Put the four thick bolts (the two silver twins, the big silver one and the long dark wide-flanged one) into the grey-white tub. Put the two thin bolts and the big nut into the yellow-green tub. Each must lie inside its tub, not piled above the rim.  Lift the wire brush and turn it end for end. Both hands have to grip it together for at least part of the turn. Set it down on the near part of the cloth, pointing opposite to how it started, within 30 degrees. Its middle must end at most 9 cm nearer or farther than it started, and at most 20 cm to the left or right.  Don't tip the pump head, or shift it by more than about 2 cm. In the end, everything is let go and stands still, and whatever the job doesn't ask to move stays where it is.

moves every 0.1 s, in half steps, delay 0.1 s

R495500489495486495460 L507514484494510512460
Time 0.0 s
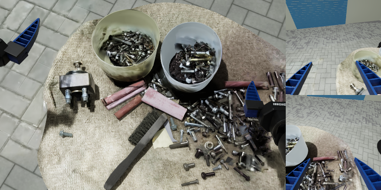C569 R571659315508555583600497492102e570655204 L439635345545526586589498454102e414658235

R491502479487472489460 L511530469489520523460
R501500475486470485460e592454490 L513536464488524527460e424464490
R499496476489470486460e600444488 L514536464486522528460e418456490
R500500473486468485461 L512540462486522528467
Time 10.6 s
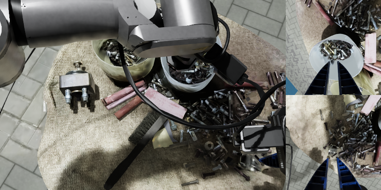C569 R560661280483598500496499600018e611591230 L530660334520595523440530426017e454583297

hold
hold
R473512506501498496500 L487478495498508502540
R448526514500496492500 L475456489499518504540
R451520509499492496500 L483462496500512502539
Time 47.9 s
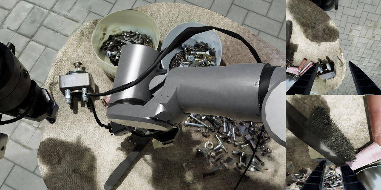C569 R518688303526596507477499597029e547584275 L447658298499600500402499521069e389571272

R501446504500500500472
R498448502
R500470502
R500488502
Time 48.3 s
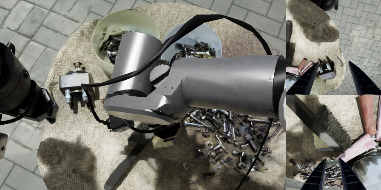C569 R518679302525597506477500597029e549579274 L447658298499600500402499521069e389571272

hold
R500496502
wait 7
R500470502503500503490
R500438502504500507490
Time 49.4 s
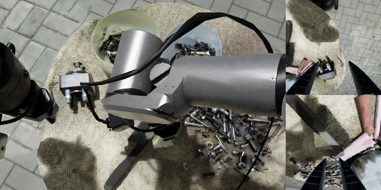C569 R518678303525597507477499597029e550577274 L447658298499600500402499521069e389571272

R503410512504500509490
R504396520505498511490
R512424542507498513490
R519460559507500511490
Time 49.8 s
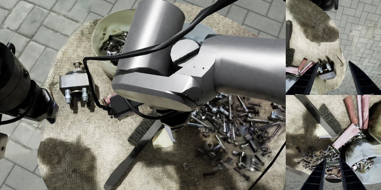C569 R519661306518598509476495597029e557569271 L447658298499600500402499521069e389571272

R525476564504502509490
R515488538503502505490
R515498540503502505490
R519504555501500506490
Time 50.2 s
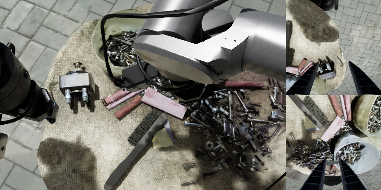C569 R523656316513598513476491597029e561568270 L447658298499600500402499521069e389571272

R525504566502502508490
R522506563502502508490
R523508565504502507490e490518508
R517508547503502505490
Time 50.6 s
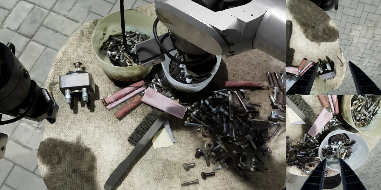C569 R527656329508599514476488596029e561572271 L447658298499600500402499521069e389571272

R521520547503502505490
R518536551502500508490
R513528532
R506536519501502506490
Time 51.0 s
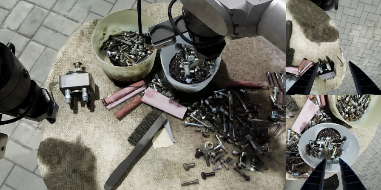C569 R532659339504599517477485596029e559577273 L447658298499600500402499521069e389571272

R505548521502498508490
R507560515501500506490
R504558509501502506490
R500538502498500502514
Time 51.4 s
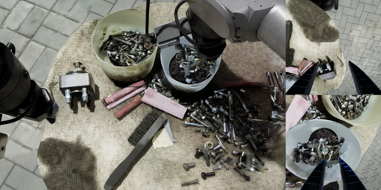C569 R532669344498598519477481596029e559583274 L447658298499600500402499521069e389571272

R502516500498500500510
R498504498500500500508
R499504496
hold
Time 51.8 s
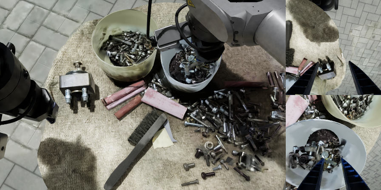C569 R532671344498598518478482596039e559585274 L447658298499600500402499521069e389571272

hold
R501476496
R502450491
R500438492
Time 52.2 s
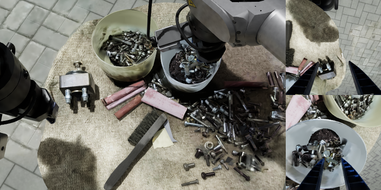C569 R533668343499598518478482596039e560583273 L447658298499600500402499521069e389571272

R498442492
R499466496
R498488500
hold
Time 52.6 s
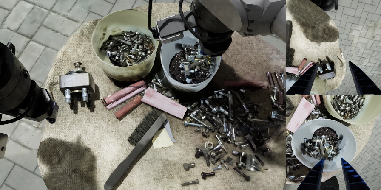C569 R533659342498598519478482596039e562577272 L447658298499600500402499521069e389571272

hold
R501500475498508500487
R504498454494518501487
R510496442494518501493
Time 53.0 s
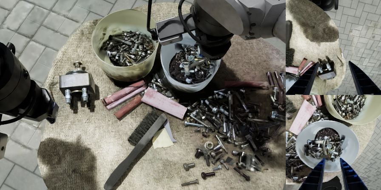C569 R533659338499598517483483597030e564576271 L447658298499600500402499521069e389571272

R511498438496516501500
R510500436496514499500
R510500434496514499500
R509500432496518501500
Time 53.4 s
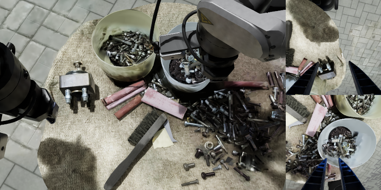C569 R535659326500599514496486599027e572571267 L447658298499600500402499521069e389571272

R511500430494520501500
R510502444496514501500
R508512445496516501500
R509522439494522501500
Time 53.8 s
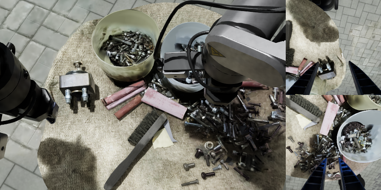C569 R537660313501599510510489599027e578568263 L447658298499600500402499521069e389571272

R509524441494520501500
R509534447494520501500
R509546449494522501500
R508538461494514499500
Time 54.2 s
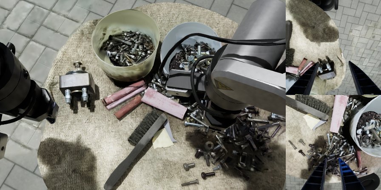C569 R538665302501600507527493596027e582568261 L447658298499600500402499521069e389571272

R505534468494510499500e516530500
R502536473496512501500e516536500
R501536469495512503500
R501528477497510503500
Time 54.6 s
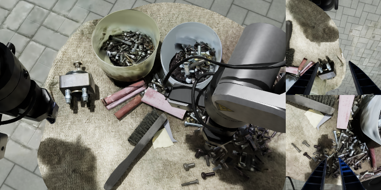C569 R539672296502600504536496593027e584573261 L447658298499600500402499521069e389571272

R504524483498508500500
R503520485498506500500
R501516487498504500500
R502512491
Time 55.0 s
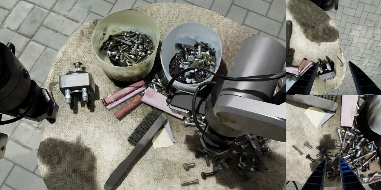C569 R539676292501600502541498591027e586575260 L447658298499600500402499521069e389571272

R502512491498504500500e508518498
R502512489e508520498
R500512490498504500500
R500512490498504500500
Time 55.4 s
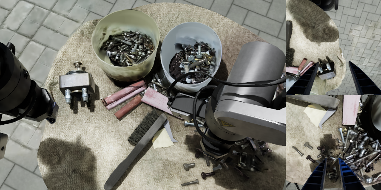C569 R540679291501600501544498590027e587577260 L447658298499600500402499521069e389571272

R501508494
R499504496
hold
hold
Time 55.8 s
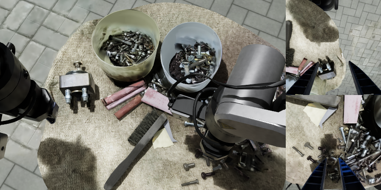C569 R540679290501600501545499589027e587578260 L447658298499600500402499521069e389571272

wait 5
R500522500
R500540500
R501542496
R502534498
R502526500e502530502
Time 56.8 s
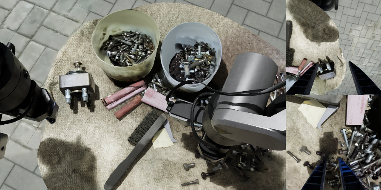C569 R540686290501600501544499590027e586582262 L447658298499600500402499521069e389571272

R502522500e504528501
R498512498500502500474
R498504498500502500474
R500500500500500500484
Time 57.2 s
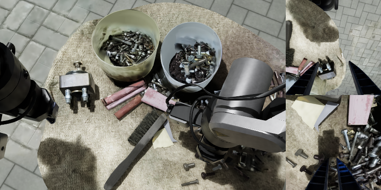C569 R540690290501600501545499589017e586585262 L447658298499600500402499521069e389571272

R500500500500500500484
R500500500500500500484
R500478500
R500456500
R500448502
R501450504
